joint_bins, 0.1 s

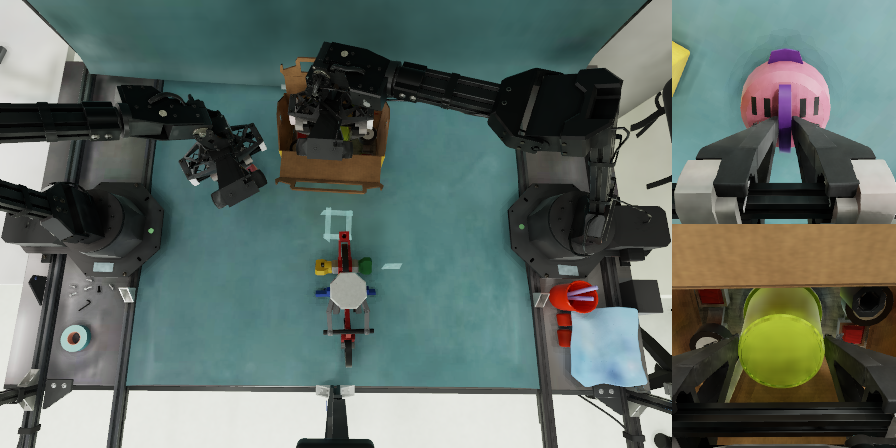R joints -21 34 -24 1 82 -108, 184 5 111, -3 -3 -100, 7 100 -3, 64. L joints 24 -5 39 0 55 84, 115 206 83, 0 0 -100, -50 87 0, 9. Camera -152 -1 784, 21 0 -98, 0 -100 0

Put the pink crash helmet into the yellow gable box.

128 128 128 128 128 128 93 128 128 128 128 128 128 0
